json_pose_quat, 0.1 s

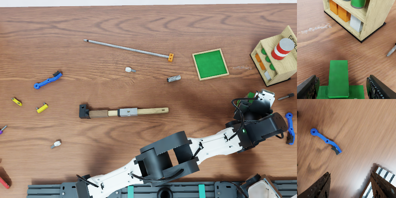R 129 -440 206, 22 -32 -92, -87 -49 -4, 43. L 300 -306 73, 78 -37 -51, -41 -91 4, 49. Camera 22 31 905, 33 3 -94, 0 -100 -4
{"right": {"position": [0.129, -0.440, 0.206], "rotation": [0.085, 0.845, -0.497, 0.181], "gripper": 0.043}, "left": {"position": [0.300, -0.306, 0.073], "rotation": [0.119, 0.851, -0.173, 0.482], "gripper": 0.049}}

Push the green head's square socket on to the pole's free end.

{"right": {"position": [0.117, -0.447, 0.209], "rotation": [0.108, 0.833, -0.511, 0.180], "gripper": 0.044}, "left": {"position": [0.306, -0.304, 0.069], "rotation": [0.102, 0.850, -0.173, 0.487], "gripper": 0.050}}
